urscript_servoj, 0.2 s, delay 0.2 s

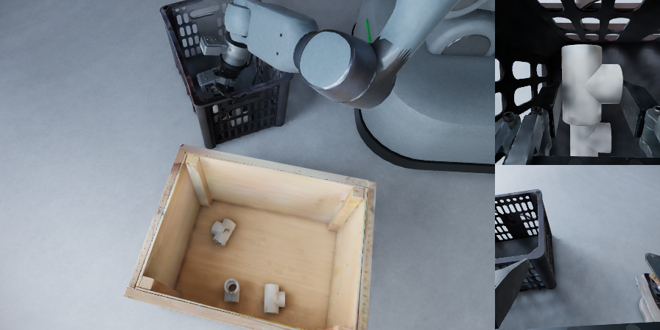R joints -126 64 69 135 33 -24 -23, 302 -332 398, 79 21 -57, 27 -96 2, 101. L joints 29 -65 46 -78 -108 3 -71, 445 146 71, 29 23 -93, 40 -91 -10, 46. Camera 306 713 862, 5 -45 -89, -100 -6 -2
servoj([-2.2046, 1.1198, 1.2104, 2.3648, 0.5780, -0.4225, -0.4099]) # right
rq_move(0) # right
servoj([0.4981, -1.1300, 0.8088, -1.3546, -1.8806, 0.0509, -1.2444]) # left
rq_move(139) # left

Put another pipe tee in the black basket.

servoj([0.5005, -1.1362, 0.8124, -1.3398, -1.8768, 0.0456, -1.2359]) # left
rq_move(164) # left
